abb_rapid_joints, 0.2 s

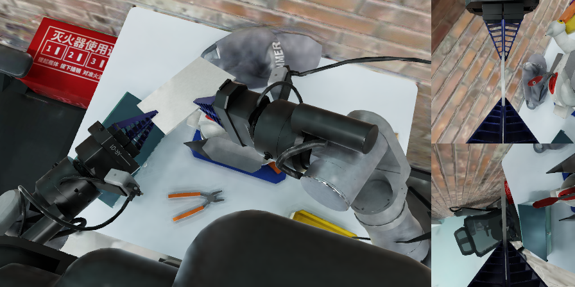R joints -40 -21 30 -123 -50 71 1, 344 130 275, 32 78 -54, -29 -46 -84, 4. L joints 40 37 -1 -129 -21 -24 99, 305 206 246, 85 -53 0, -28 -46 -84, 4. Camera 128 35 872, 25 8 -97, 29 -96 0
T_ROB_R: MoveAbsJ [-40.4,-21.2,30.2,-122.8,-50.4,71.4,1.3], vmax, fine, tool0;
T_ROB_R: g_MoveTo 3.9;
T_ROB_L: MoveAbsJ [40.3,37.1,-1.5,-128.8,-20.8,-24.4,99.0], vmax, fine, tool0;
T_ROB_L: g_MoveTo 3.9;

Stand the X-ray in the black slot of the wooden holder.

T_ROB_R: MoveAbsJ [-40.4,-21.2,30.3,-122.8,-50.3,71.3,1.5], vmax, fine, tool0;
T_ROB_R: g_MoveTo 0.0;
T_ROB_L: g_MoveTo 0.0;
